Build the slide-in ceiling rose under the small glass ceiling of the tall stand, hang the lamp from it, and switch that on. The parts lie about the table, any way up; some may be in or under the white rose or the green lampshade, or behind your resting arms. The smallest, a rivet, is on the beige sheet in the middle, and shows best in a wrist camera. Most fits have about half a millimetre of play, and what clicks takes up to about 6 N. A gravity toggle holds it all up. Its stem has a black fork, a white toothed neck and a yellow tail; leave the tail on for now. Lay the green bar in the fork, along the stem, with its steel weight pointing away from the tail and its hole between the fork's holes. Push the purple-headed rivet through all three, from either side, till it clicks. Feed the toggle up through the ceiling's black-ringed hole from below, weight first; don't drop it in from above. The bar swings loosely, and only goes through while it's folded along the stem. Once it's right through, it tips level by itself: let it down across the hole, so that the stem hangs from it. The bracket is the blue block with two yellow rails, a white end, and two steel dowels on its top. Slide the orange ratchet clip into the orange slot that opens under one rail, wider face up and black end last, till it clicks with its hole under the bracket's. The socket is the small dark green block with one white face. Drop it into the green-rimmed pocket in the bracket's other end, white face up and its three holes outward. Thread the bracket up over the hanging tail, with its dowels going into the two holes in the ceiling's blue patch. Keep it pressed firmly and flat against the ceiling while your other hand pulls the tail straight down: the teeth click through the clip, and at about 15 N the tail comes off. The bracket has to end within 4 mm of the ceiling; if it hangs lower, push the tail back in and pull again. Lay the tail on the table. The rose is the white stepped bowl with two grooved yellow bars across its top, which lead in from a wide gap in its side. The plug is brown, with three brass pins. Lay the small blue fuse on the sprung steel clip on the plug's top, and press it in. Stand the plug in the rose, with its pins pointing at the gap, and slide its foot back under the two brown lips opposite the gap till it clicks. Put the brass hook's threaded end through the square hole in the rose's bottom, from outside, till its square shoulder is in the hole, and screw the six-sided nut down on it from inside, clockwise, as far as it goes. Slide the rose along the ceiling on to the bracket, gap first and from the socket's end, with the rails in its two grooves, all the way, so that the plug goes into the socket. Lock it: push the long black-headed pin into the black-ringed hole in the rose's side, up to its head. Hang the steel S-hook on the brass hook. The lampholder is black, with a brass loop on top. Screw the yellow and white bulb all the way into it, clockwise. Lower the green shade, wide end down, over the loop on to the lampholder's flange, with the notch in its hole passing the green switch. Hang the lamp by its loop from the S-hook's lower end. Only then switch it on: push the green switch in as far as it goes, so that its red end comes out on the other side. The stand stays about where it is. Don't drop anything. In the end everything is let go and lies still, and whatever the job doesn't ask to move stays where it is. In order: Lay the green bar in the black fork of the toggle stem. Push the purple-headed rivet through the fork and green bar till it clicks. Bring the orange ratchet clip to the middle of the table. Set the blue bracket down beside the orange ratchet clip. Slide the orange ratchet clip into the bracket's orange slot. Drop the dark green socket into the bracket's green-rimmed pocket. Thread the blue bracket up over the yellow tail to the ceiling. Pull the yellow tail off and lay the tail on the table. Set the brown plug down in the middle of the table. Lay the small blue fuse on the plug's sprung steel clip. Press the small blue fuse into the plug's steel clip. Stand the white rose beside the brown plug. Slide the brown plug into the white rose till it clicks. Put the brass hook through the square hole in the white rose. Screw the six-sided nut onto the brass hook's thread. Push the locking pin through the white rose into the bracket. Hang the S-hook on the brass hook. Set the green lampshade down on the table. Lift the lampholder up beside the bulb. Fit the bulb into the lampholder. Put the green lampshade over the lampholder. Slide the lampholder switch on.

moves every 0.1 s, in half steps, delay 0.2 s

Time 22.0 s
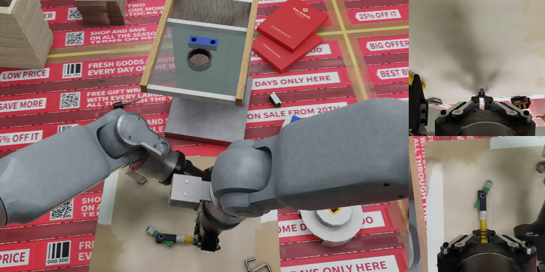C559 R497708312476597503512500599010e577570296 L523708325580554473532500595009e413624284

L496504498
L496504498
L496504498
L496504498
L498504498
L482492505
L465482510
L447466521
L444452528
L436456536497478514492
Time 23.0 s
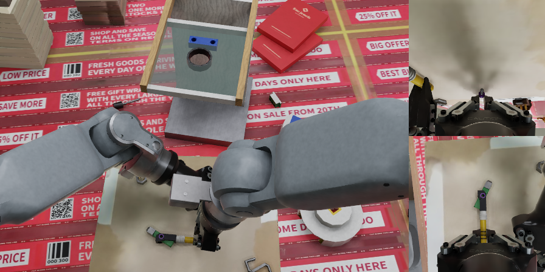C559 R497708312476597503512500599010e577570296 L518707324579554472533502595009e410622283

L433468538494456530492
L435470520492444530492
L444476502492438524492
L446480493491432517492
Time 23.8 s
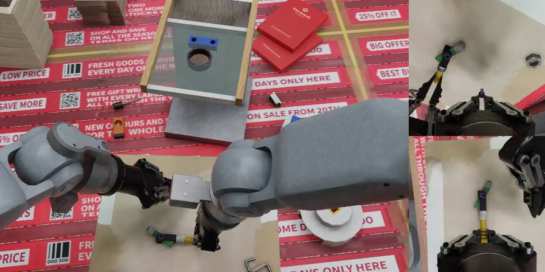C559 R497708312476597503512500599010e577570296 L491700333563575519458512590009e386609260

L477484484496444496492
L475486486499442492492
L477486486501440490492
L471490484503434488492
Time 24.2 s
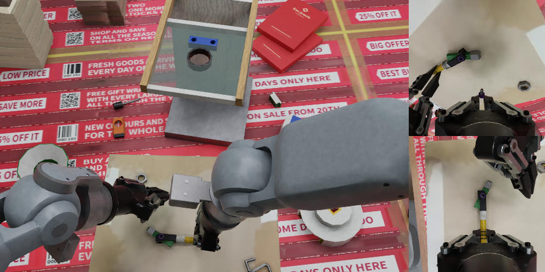C559 R497708312476597503512500599010e577570296 L482698331547575545420515558009e379613247

L471490486505430488492
L469496482507430484492
L473496486511434483492
L471502486515438483492
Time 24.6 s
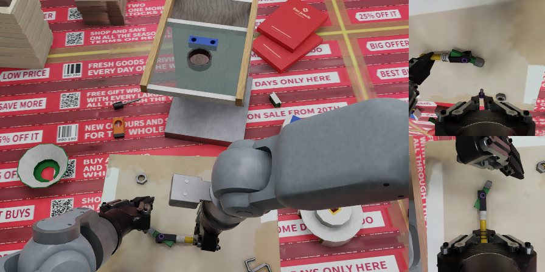C559 R497708312476597503512500599010e577570296 L475698330527571565404520517009e378617244

L470502492519440483492
L468510492521444483492
L468512496525448482492e533590522
L470514500521458485492e525614482
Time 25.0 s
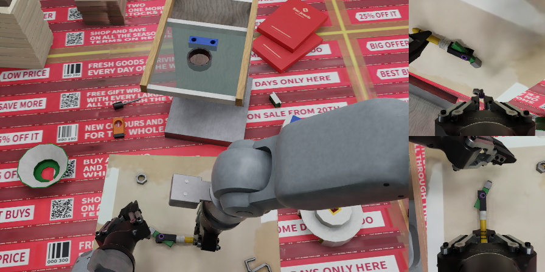C559 R497708312476597503512500599010e577570296 L467699328500560580409533476009e381628249

L472512504517466487492
L477502511517474489492
L481504509512480493492e521576457
L489500509506488496492
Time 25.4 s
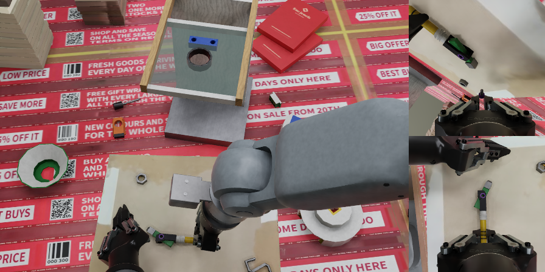C559 R497708312476597503512500599010e577570296 L461701328482549586422546458009e387647246

L495498508
L497492508
L498494506
L498494506
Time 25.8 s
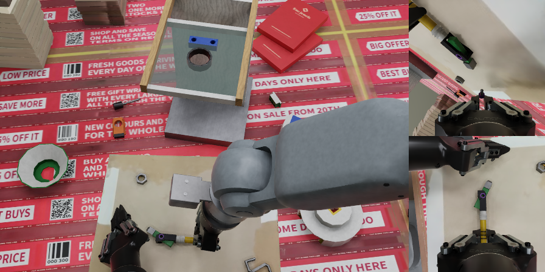C559 R497708312476597503512500599010e577570296 L460702328478546586425549454009e389655242

L498494506
L498494506
L500496504
hold
hold
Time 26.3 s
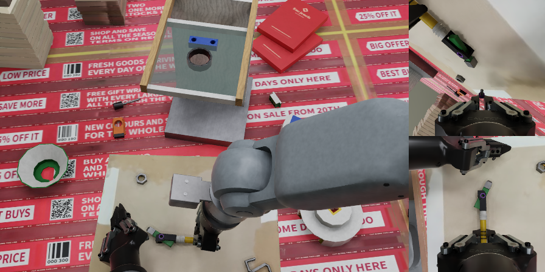C559 R497708312476597503512500599010e577570296 L460702329477546586426549454009e389656242

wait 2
L498512500492500507492
L498526500483500517492
L500524502487500513492e528564464
L498524498492498505492e522550465
L496512502
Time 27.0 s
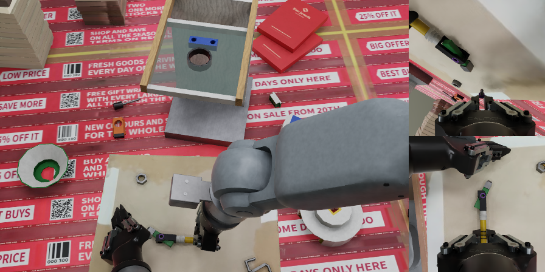C559 R497708312476597503512500599010e577570296 L460705329474550583422540452009e391659241

L500508502
L500504500e507518480
Le507518480
hold
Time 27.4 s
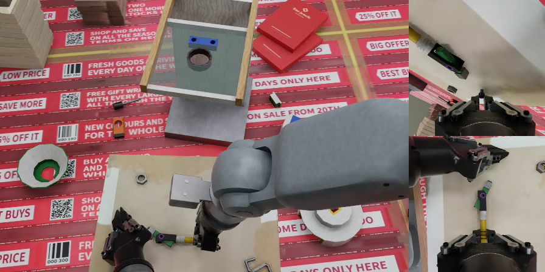C559 R497708312476597503512500599010e577570296 L459707329473552581422537450009e394665237

hold
L502502498500500500514
L502500498500500500510
L502500498500500500507e512524473
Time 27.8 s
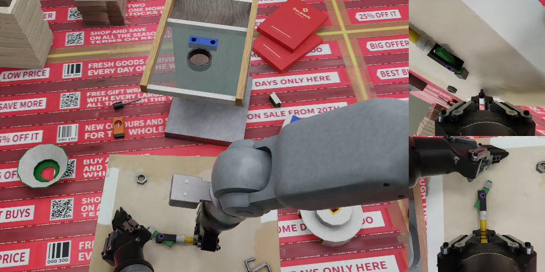C559 R497708312476597503512500599010e577570296 L459707329473551581422538450010e395668234

L498504498e514530463
L505496484
L508486470
L514478463e521532455
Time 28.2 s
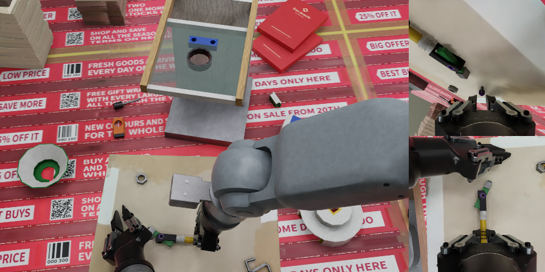C559 R497708312476597503512500599010e577570296 L459707328472551581422538450017e397671230

L516476463e537554426
L512488477
L504492496
L500496502
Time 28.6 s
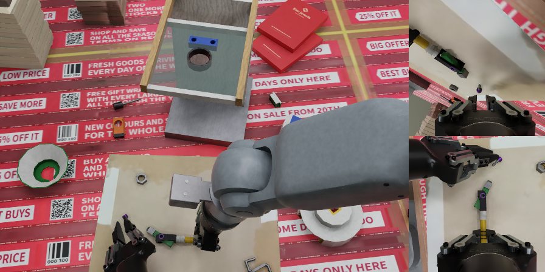C559 R497708312476597503512500599010e577570296 L462704321473552581422537450017e401677222

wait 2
L502494504492508495507
L506490506483516491507
L499478512477520488505
L503478512473524488500e467464512
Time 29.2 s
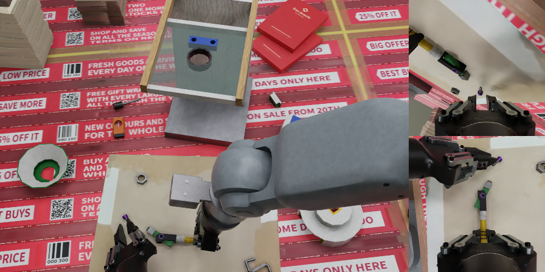C559 R497708312476597503512500599010e577570296 L463704321477557579421537451021e400676222

L497476518471522488500e471464520
L497480516469520486500
L491480521465516488500
L489484519461514489500
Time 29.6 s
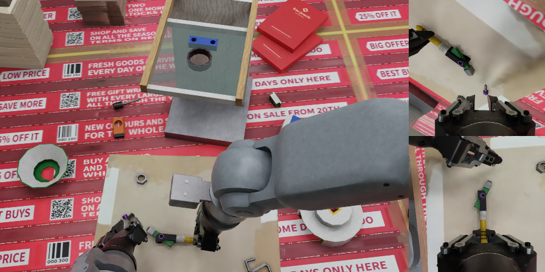C559 R497708312476597503512500599010e577570296 L464701323499577564416534458024e393668228

L488486523459510489500e483436581
L487492521455506489500e466398588
L475496520452502493500
L475502518448498493500
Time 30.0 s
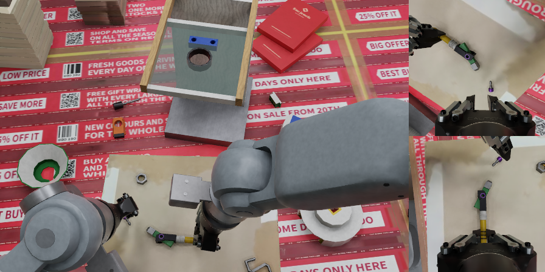C559 R497708312476597503512500599010e577570296 L465698325512592537414529457024e390655242

L475506518448494495500e498376586
L473510520448490499500
L471514516450488499500
L471516516452486499500e541394575
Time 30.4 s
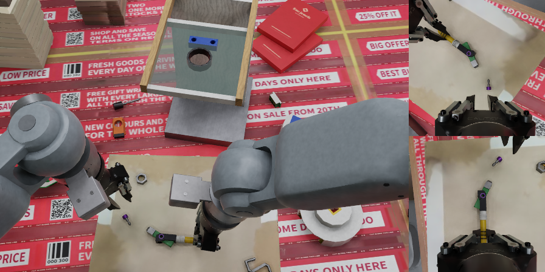C559 R497708312476597503512500599010e577570296 L463697327518598506416518449024e389635258

L471514514464486502500e538414557
L473512514476488504500
L484510505488492501500
L492504505
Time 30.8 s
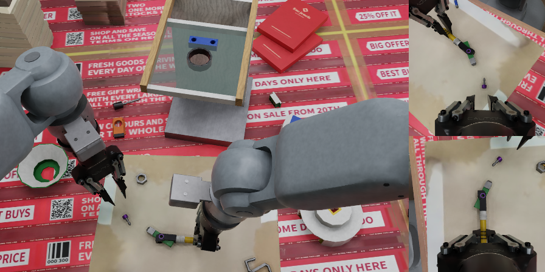C559 R497708312476597503512500599010e577570296 L460699329520595476420501440024e395616271

L496500502e502490502
Le502490502
hold
hold
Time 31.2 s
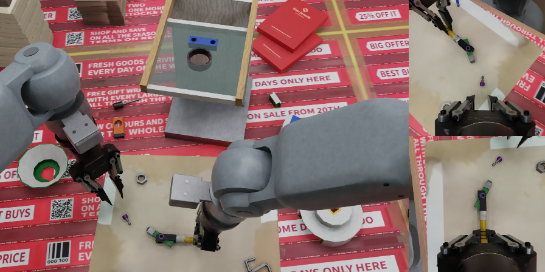C559 R497708312476597503512500599010e577570296 L459700330520595475421501438024e397614273

hold
L511516487498506502500
L522530473496510502500
L524540471496510500500
L513538479e509478511
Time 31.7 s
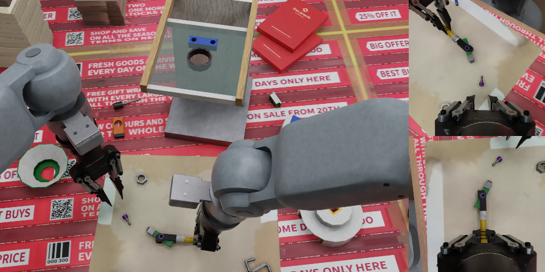C559 R497708312476597503512500599010e577570296 L461702327519595473419499441024e397613273

L505526488e509462511
L501516492
L500510494
L500508494e506492504
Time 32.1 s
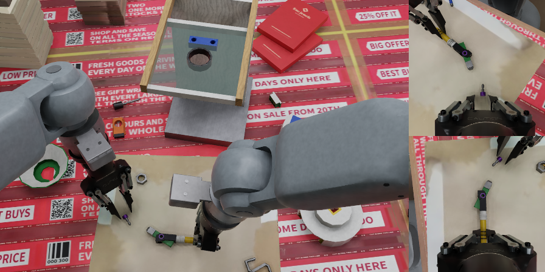C559 R497708312476597503512500599010e577570296 L462707325519594473418500442024e399611275

L500506494e506492504
L500508494
L500508494
L500508494
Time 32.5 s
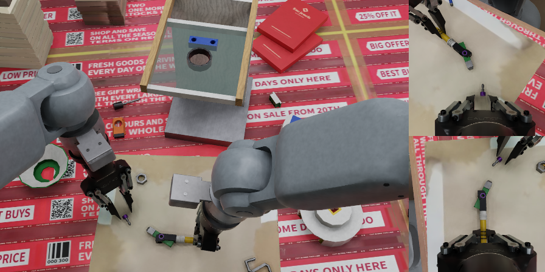C559 R497708312476597503512500599010e577570296 L462707325519594473418500442024e399610275

L500508494
L500508494
L500508494
L500508494
L500508494
L500508494
L500508494
L500508494498502502476
L500508494498502502476
L502508496500500502485e508484507
L500506496500500500492e506484504
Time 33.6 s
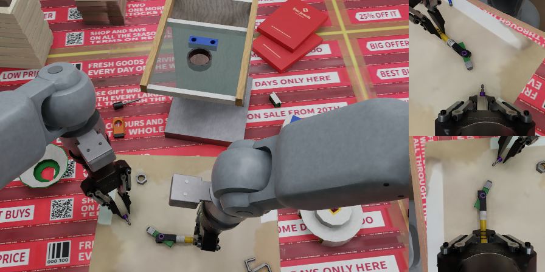C559 R497708312476597503512500599010e577570296 L463708325518594472418499443009e400609275

L498506496498502500492
L498506494498500502492
L498506496
L498506494
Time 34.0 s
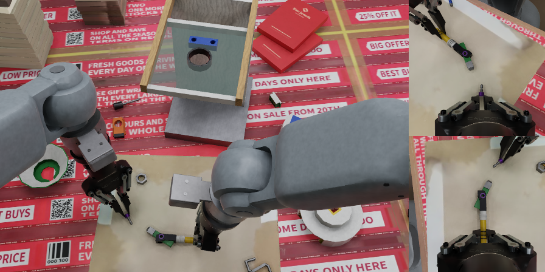C559 R497708312476597503512500599010e577570296 L463708325519594473418499442009e400607276

L498506494
L498506496
L498506496
L498506494
L498506494
L498506496
L498506496
L498484496
L498462496
L510458493519520483492
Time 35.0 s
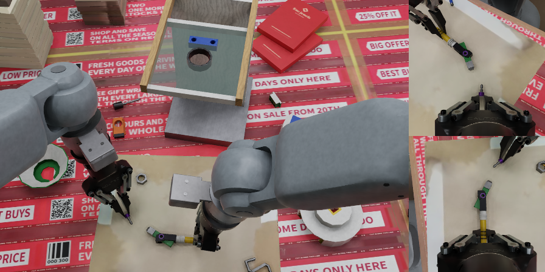C559 R497708312476597503512500599010e577570296 L462707324518594472418498442009e399606274

L521468489538540466492e434478430
L526478474548550465492e422496409
L530482470552552467492
L532486468548546473492
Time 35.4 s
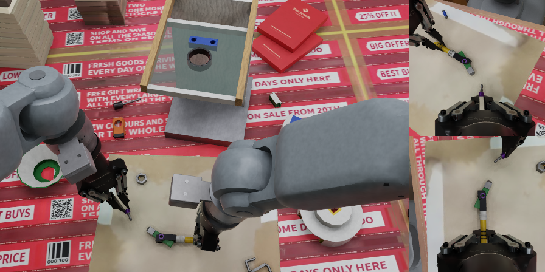C559 R497708312476597503512500599010e577570296 L465700325530595490410525465009e390605264

L528490474541536481492
L529488478543534483492
L523492479545534485492
L523494479545532489492
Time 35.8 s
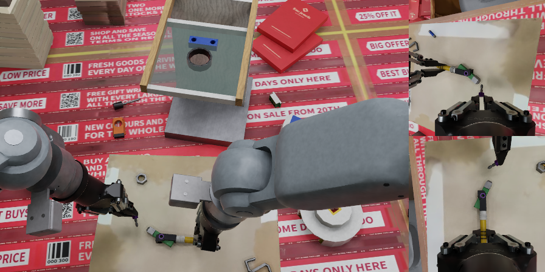C559 R497708312476597503512500599010e577570296 L469698321545589511410544505009e379610247

L525494480545530491492e478510436
L525494480549530493492e482502437
L524498477550530495492
L526502474554530497492
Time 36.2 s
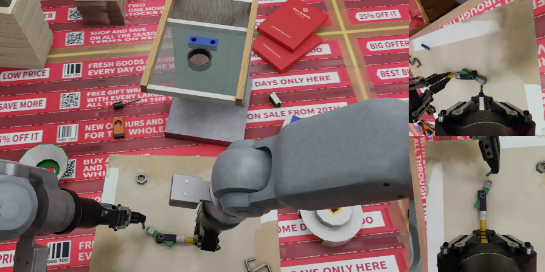C559 R497708312476597503512500599010e577570296 L473697319554578530418541540009e374615233

L526502476558528500492
L528504474558526502492
L528506476558524504492
L522508477542516503492
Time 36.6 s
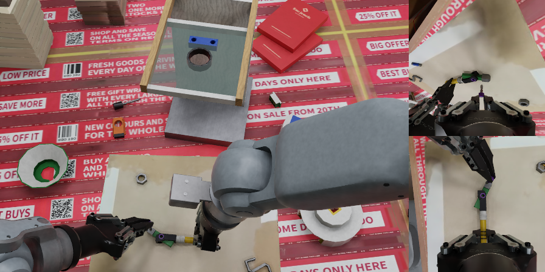C559 R497708312476597503512500599010e577570296 L477697317562561549429517569009e372616223

L513508483528510502492
L506500494516504501492
L502502496
hold
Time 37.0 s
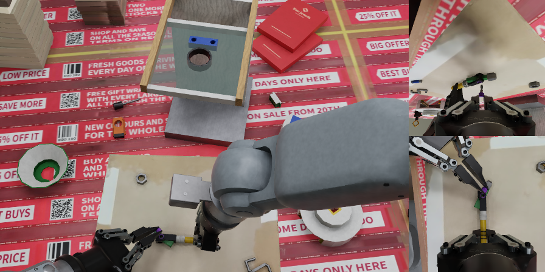C559 R497708312476597503512500599010e577570296 L480699314565550557435498576009e371618219

hold
hold
L504502498500500494492
L504506498499500488492
L500512498497500492492
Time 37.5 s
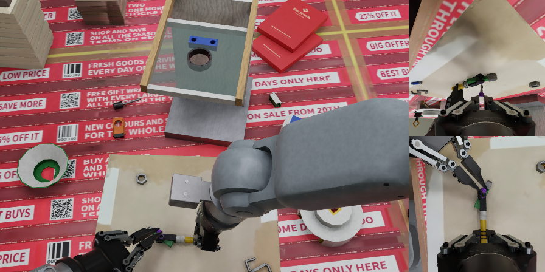C559 R497708312476597503512500599010e577570296 L480698314566549557435498576009e371618219

L498512502
L500508502
L500508500
L500508500
